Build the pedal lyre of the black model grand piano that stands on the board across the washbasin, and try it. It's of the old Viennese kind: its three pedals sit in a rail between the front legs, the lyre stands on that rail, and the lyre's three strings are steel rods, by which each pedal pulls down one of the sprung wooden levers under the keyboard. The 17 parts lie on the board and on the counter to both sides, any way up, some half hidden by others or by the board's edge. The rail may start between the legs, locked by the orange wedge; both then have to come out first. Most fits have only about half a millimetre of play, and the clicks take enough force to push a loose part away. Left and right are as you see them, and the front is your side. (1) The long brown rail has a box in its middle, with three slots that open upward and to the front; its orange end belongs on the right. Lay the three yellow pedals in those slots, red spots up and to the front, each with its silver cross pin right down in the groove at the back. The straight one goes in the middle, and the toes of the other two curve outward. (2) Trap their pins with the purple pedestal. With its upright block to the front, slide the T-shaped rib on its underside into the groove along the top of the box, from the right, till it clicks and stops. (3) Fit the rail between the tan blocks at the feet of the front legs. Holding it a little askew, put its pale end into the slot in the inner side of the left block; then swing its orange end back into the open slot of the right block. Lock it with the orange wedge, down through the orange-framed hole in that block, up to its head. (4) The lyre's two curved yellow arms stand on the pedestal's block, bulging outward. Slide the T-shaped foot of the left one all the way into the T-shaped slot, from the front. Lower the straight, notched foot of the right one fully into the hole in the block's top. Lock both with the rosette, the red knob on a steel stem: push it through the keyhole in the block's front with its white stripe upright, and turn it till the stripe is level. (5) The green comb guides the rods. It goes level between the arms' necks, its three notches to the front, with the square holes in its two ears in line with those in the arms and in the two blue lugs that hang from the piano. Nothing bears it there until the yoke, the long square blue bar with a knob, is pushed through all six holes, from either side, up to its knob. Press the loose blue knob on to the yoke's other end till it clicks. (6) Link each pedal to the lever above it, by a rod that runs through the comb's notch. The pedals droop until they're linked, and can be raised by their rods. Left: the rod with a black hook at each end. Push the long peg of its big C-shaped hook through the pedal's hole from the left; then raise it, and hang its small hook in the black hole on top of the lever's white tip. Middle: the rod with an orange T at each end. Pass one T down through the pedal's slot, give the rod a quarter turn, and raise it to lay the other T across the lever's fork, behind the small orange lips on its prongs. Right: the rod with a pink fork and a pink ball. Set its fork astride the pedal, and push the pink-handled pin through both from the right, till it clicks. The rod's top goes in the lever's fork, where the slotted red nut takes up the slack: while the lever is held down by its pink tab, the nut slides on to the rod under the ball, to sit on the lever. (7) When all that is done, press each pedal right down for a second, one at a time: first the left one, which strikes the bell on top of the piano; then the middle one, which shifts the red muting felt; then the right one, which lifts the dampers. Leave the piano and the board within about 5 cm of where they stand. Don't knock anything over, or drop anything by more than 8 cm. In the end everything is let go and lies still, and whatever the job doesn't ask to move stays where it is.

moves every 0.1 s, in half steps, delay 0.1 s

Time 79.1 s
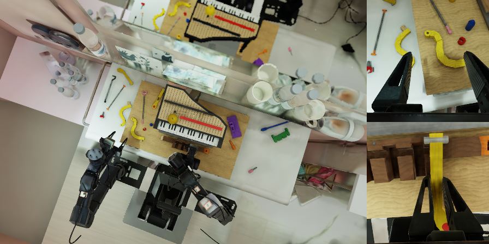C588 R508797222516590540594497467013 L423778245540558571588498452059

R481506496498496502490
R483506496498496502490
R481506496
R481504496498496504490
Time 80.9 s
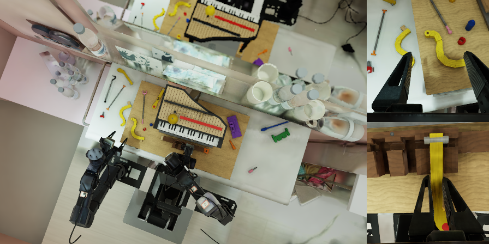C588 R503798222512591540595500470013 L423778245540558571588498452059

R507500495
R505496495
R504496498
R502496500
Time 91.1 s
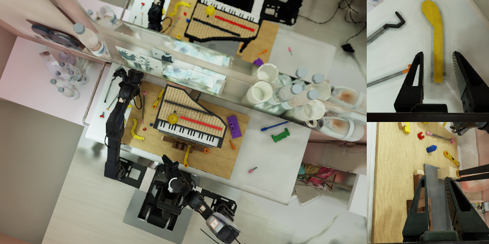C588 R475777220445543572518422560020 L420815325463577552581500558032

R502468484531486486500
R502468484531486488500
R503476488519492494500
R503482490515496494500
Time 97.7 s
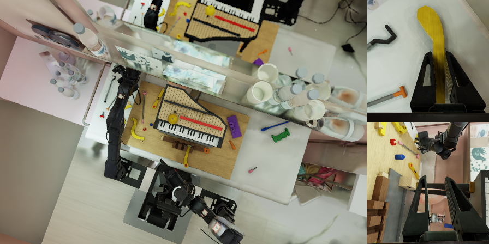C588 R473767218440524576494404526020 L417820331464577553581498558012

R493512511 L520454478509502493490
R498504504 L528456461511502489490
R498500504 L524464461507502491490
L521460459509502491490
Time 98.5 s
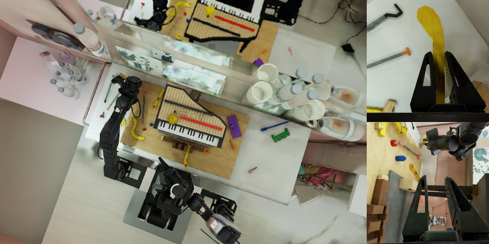C588 R472769220440525576493404526020 L425804317475575561582483555012

R498504502 L539466451495520495490
R498504502 L541464451495522495490
R498504502 L545464450495524495490
R498504502 L545462450495526495490
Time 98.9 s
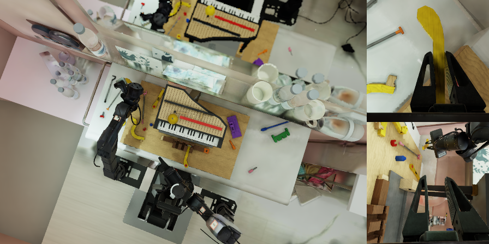C588 R472769220440525576493404526020 L434797306488578561589480542012

R498504502 L544460447493526495490
L540462443493524495490
L540462445495526495490
L535462441495526495490
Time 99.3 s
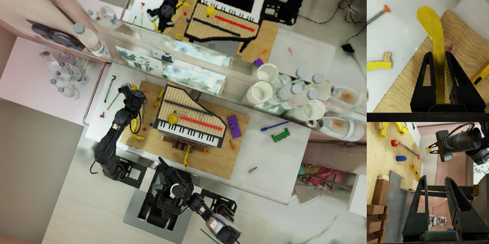C588 R472769220440525576493404526020 L441792297500581558593479529012

L531462438493526495490
L531462438493526495490
L529462438495524495490
L525466435495524495490
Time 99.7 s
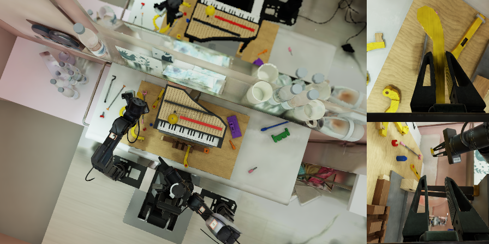C588 R472769220440525576493404527020 L447785285513584553596477513012

L522466433495526495490
L513476458498516496490
L511478458498516496490
L514476444498522496490
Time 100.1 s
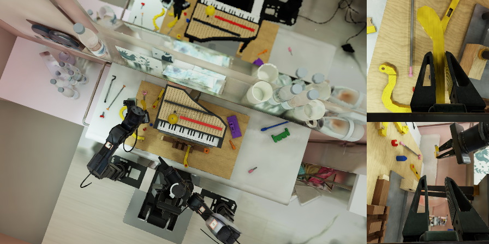C588 R472769220440525576493404527020 L451780274523585547597474500012

L516470430496526496490
L509476455498516498490
L511478458504516502490
L516476444506522503490
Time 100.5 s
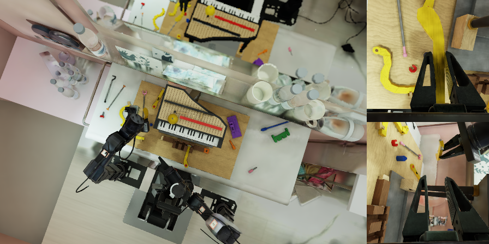C588 R472769220440525576493404527020 L454776263530586542595473487012

L515474438506524503490
L511474436509526505490
L512476432509530507490
L509480441507524505490
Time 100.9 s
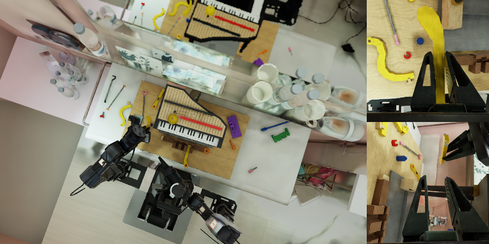C588 R472769220440525576493404527020 L456771252534585541593477471012

L519488441502524502490
L531494438500530502490
L527498453500524502490
L530504464498516500490
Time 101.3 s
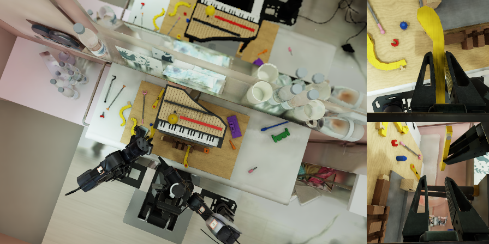C588 R472769220440525576493404527020 L460770241538585536587480455012

L537510470496514500490
L537512472496512500490
L534514480498510500490
L526510485498508500490
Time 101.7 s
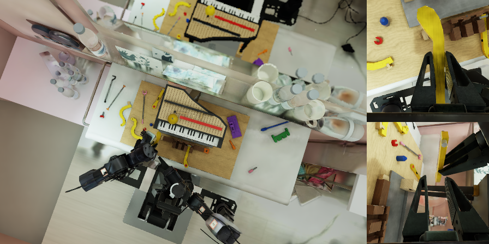C588 R472769220440525576493404527020 L466771235541586531582479447012

L523508487
L521506489500502498490
L517504492
L515504494
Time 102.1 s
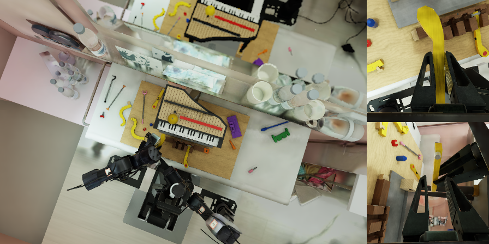C588 R472769220440525576493404527020 L470772232543586529580479445012

L515502494500502498490
L517504494
L513504494
L508504497
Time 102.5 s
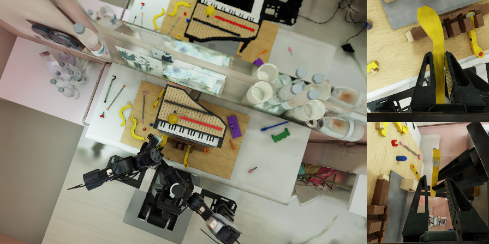C588 R472769220440525576493404527020 L472773231544585529580478444012

L504502500
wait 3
R495500507498500502500
R488502516
R484508522498498502500
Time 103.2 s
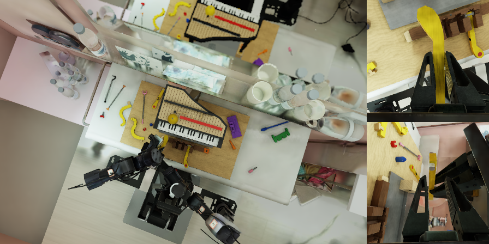C588 R471769221440525576494404526020 L473773231544585529580478444012

R482514522
R486514522496500500500
R491508513
R493508511
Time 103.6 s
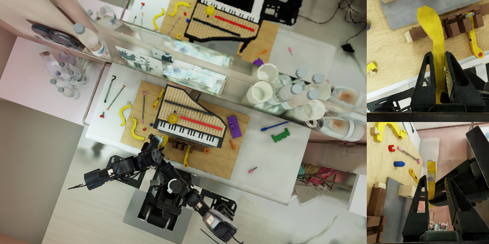C588 R468770225439525575495404527020 L473773231544585529580478444012

R493510509
R491512511
R493510509498498500500
R493506509
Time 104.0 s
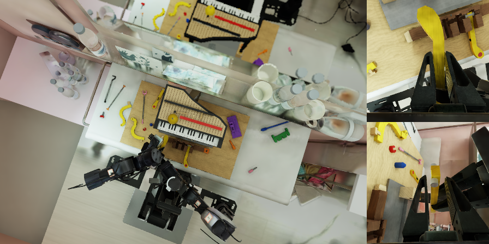C588 R467771226438526575494404528020 L473773231544585529580478444012

R493504511
R495502507498502500480
R498504504498502498480
R498498500500500500493
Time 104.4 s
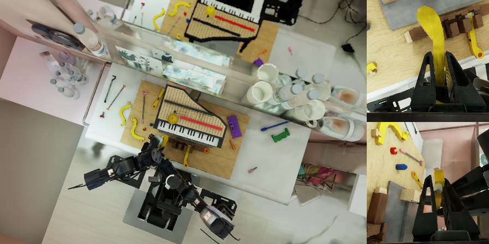C588 R466772228438527574494404529008 L473773231544585529580478444013

R498498500500500502493
R498498500500500502493
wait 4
L500500500500500500514
L500500500500500500513
L500500500500500500509
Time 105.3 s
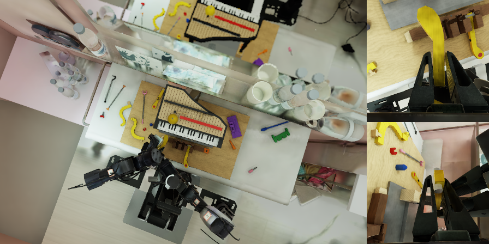C588 R466772228438526574494404529008 L473773231544585529580478444019

hold
L491484495
L482468488
L480456486
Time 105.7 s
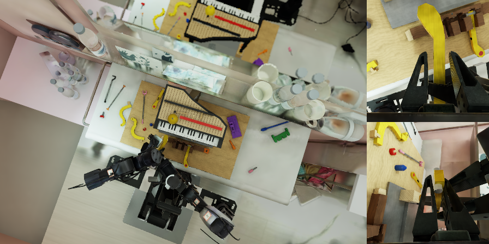C588 R466771228438526574494404529008 L472772230543586529580479444024

L482454486
L489472495
L496490500
hold
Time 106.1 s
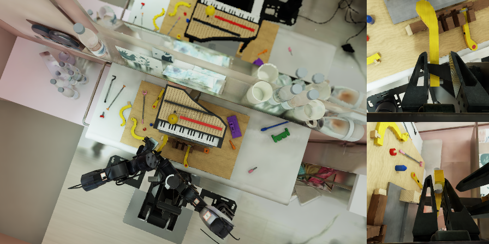C588 R466772228438526574494404529008 L469765228545585528579477443024

L498502502
hold
L498500502
L498500504
L496500504
L496500504
L496500502
L496498502
L496498504
L496498504
L496500502
L496500502
L496498504
L496498504
L496498504
L496498504
L496498502
L496498502
L496498504
L496498504
L496498504
L496498504
R504498498495500505493 L498498502
R507498493489500509493 L502500498500500500500
R513492490484500520493
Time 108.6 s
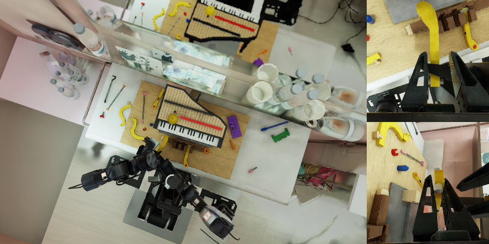C588 R466772227438527573496405532008 L469765228544585529579478444024

R517484488479502527493
R518482486477502529493
R516480486477500529493
R518484486475500527493
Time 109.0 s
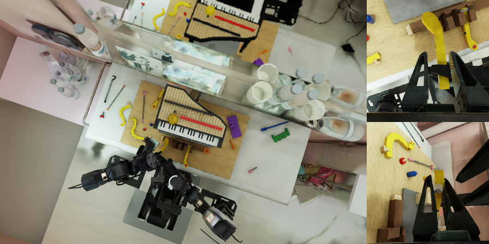C588 R467771225433527569513413547008 L469765228544585528579477444024

R518482486475502527493
R520484484475502527493
R518484482475502527493
R520484484475502525493
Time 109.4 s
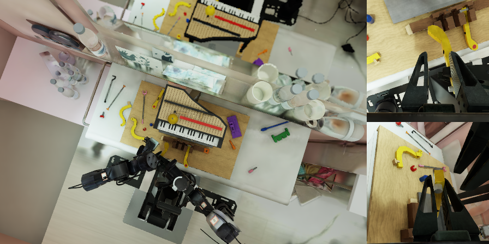C588 R470769221428526564532431565008 L469765228544585528579477444024

R518484484475500525493
R519492490473502523493
R519502494470502520493
R520510498468502518493
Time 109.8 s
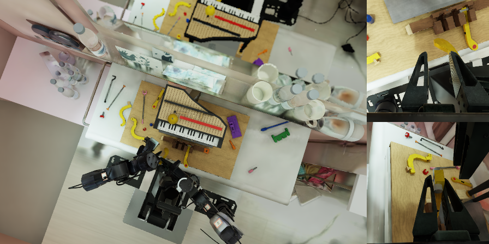C588 R472768219424526559542449576008 L469765228544585528579477444024

R520516502468504516493
R521518504468504516493
R519518504466504516493
R521518504465506514493
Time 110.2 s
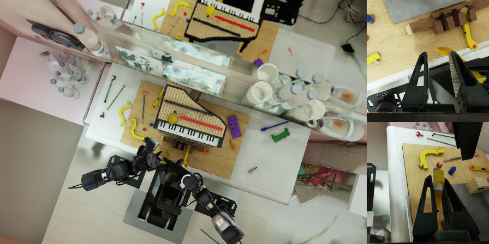C588 R475771218421530554548475584008 L469765228544585528580477444024

R520518502465506514493
R518516502465506514493
R518516500467506514493
R520514500467506514493
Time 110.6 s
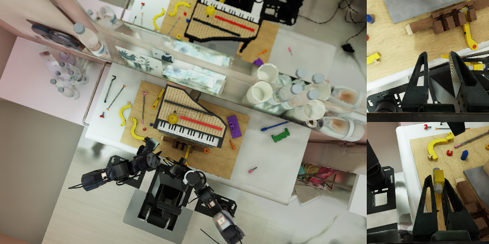C588 R478775218419534548553506585008 L469765228544585528580477444024

R520514500465506514493
R520514500465506514493
R520514500465508514493
R520514498465508512493
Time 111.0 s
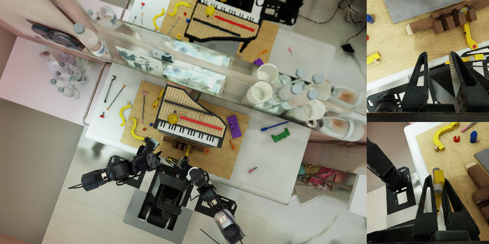C588 R480778217417537542554530579008 L469765228544585528580477444024

R520512498467506512493
R520510498465508512493
R522512497465508512493
R520510496465508512493
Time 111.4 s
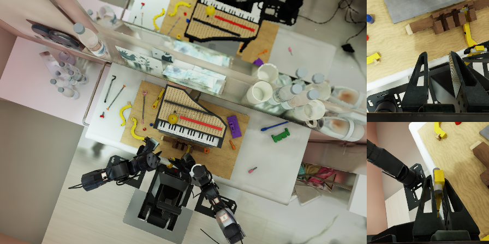C588 R484781216415539536553556564008 L469765228544585528579477444024

R520510496465510512493
R520508496465508512493
R522508497465508512493
R532508512469514512493
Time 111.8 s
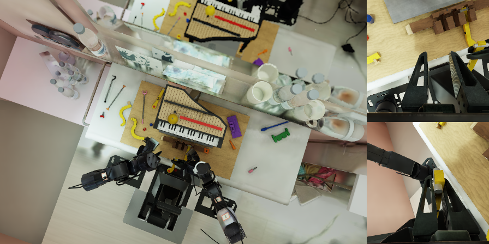C588 R487782215414540531550573546008 L469765228544585528579477444024

R541510525469518510493
R550510534469520510493
R557510540469522510493
R545508541471520509493
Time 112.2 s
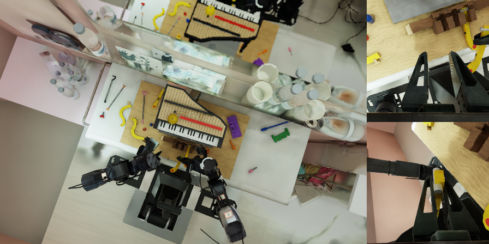C588 R494783219414540532548585522008 L469765228544585528579477444024

R531508539473516511493
R499504528481506512493
R478504521487498510493
R479504511495496505493 L516508496500500498505
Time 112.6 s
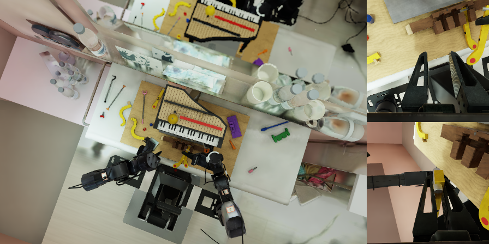C588 R498783225413538532541591503008 L469765228544585528579477444024

R488504503 L531514492498500496505
R496502500 L548526482497500494500
L560532477497500494500
L556532475498502496500
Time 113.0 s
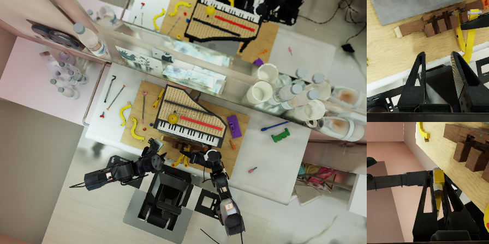C588 R496784225413538531541591503008 L478769225547584527579473445028

L548528476498502496500
L539524475497500494500
L534522478
L528518483498500498500
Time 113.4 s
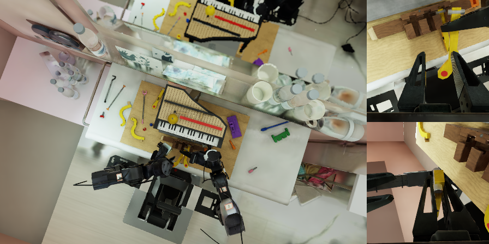C588 R496784225413538531541591503008 L486774220550583526578470445028

L524514485
L517510492500500498500
L513508492
L509506493500500496500
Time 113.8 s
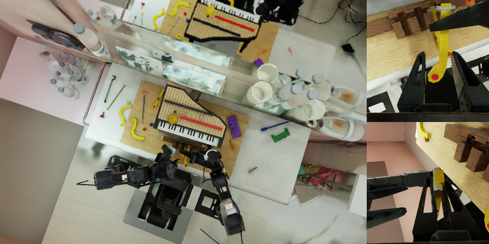C588 R496784225413538531541591503008 L489776218550583525578469446028

L511508491
L511508491
L511506491498500498500
L511504493
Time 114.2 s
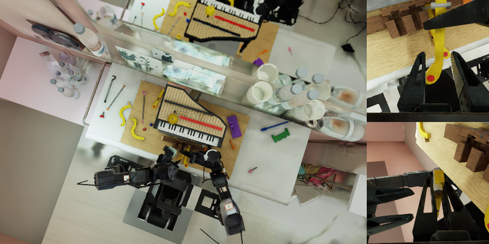C588 R496784225413538531541591503008 L491778216551582524578468446028

L508504497
L504502500
hold
hold
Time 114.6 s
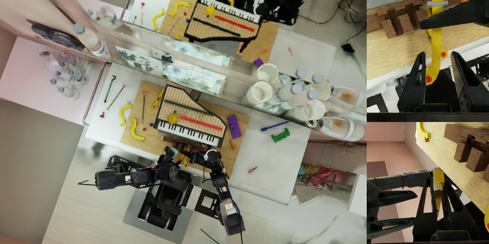C588 R496784225413538531541591503008 L492778216551582524578467446028

hold
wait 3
L504506504
L507514507
L509520509
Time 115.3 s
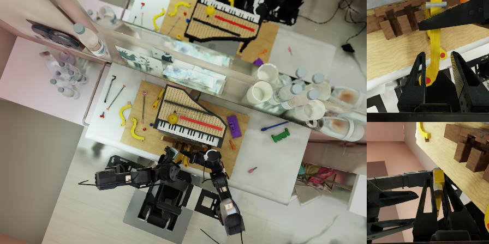C588 R496784225413538531541591503008 L493779216552582524577466446028

L511522511
L511520509
L507514505
L504512504
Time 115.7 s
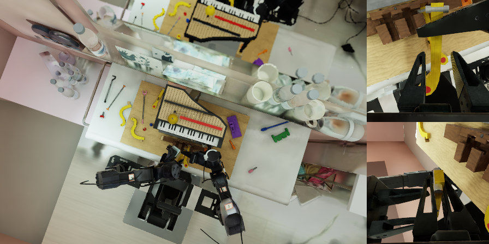C588 R496784225413538531541591503008 L495782217552582524577466446028

L507512505
L507516505
L507514505
L505514505
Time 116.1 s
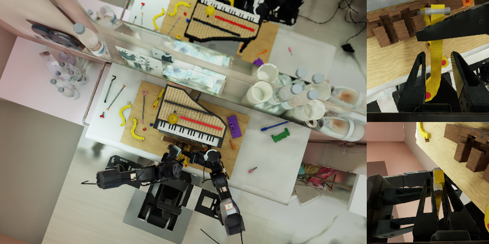C588 R496784225413538531541591503008 L496784218552582524577466446028

L503508506500500500477
L500504504500500500477
L500502502500500500490
L502500500500502498494
